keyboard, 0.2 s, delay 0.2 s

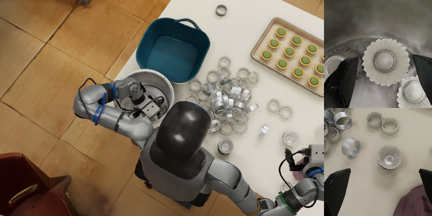R 457 1065 219, -5 62 78, 100 7 1, 82. L -42 1150 355, 38 82 -43, -74 -1 -67, 63. Camera 1183, 0 94 33, 100 0 0

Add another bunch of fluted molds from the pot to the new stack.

L> d1 f1 w1
